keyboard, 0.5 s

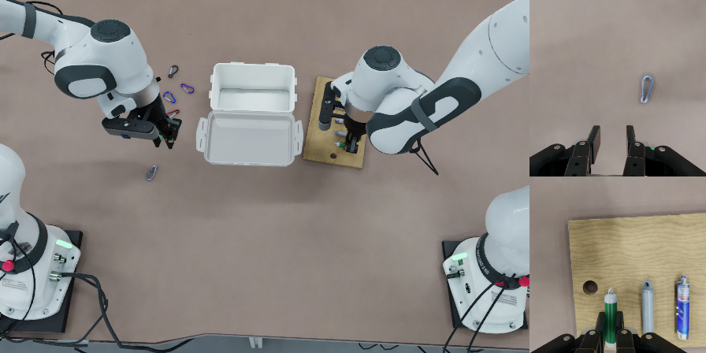R 229 1085 577, -3 100 -1, 22 2 98, 13. L -246 1027 552, 11 98 -15, -96 15 23, 32. Camera 1123, 1 91 41, 100 -1 0

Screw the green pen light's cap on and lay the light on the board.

R> f4 x12 L> a29 f31 s36 k1 e10 j5
